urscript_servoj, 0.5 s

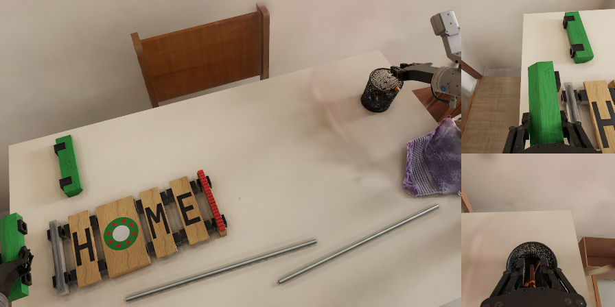R joints 66 67 -83 -47 81 17 20, 607 -608 150, 82 -1 -57, -1 -100 0, 22. L joints -56 88 88 -119 -94 4 33, 454 364 102, 79 2 -62, 3 -100 0, 40. Camera 121 20 811, 50 -18 -85, -33 -94 0
servoj([1.1496, 1.1657, -1.4424, -0.8237, 1.4170, 0.2976, 0.3540]) # right
rq_move(178) # right
servoj([-0.9758, 1.5310, 1.5398, -2.0809, -1.6471, 0.0750, 0.5791]) # left
rq_move(114) # left

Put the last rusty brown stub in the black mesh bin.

rq_move(177) # right
servoj([-0.9432, 1.4940, 1.5678, -2.0378, -1.6134, 0.0235, 0.5670]) # left
rq_move(255) # left
